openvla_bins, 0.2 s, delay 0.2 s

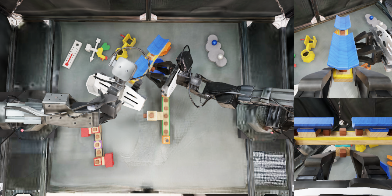R 12 -101 716, -88 -37 29, 47 -70 54, 31. L -41 -59 632, 39 -47 79, 87 48 -14, 31. Camera 864, 1 -10 -100

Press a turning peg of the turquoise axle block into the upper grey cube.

128 128 128 128 128 128 75 128 129 128 128 128 128 71
